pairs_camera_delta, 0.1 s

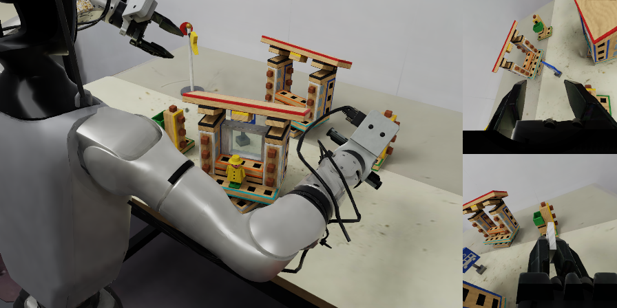R 232 -16 739, 49 -32 81, 77 59 -23, 6. L -117 -225 865, 86 42 28, -32 89 -32, 49. Camera 541, 0 -83 -55

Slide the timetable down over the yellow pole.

R: position x=-30 y=-69 z=-29 rotation rx=+16.3 ry=-7.2 rz=-6.6 grip=-6 | L: position x=+5 y=-31 z=-58 rotation rx=+3.5 ry=+11.8 rz=-7.4 grip=-4
